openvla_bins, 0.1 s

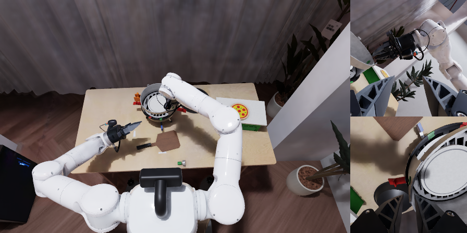R -2 -83 1215, 9 26 96, -90 -39 19, 17. L -189 42 1102, 90 -43 -10, -3 17 -98, 44. Camera 1224, -1 -50 -87

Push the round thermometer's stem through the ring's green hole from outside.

132 137 124 122 122 149 56 128 128 128 128 128 128 131
